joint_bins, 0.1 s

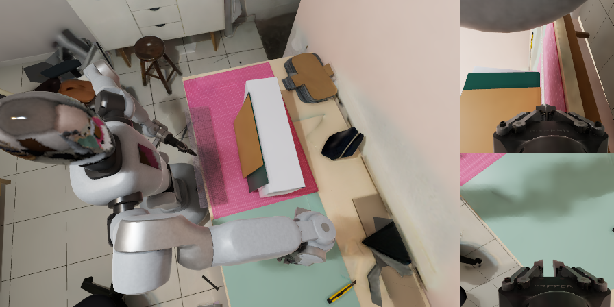R joints -95 -79 23 81 67 -27 -73, 452 -455 390, -13 -36 -92, 86 -51 8, 15. L joints 114 -32 3 -110 66 7 -42, 211 103 44, 70 -70 -13, -16 2 -99, 2. Camera 319 -267 1168, 7 28 -96, 97 -25 0

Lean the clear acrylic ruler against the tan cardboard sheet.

128 128 128 128 128 128 128 42 131 146 118 113 106 126 144 0
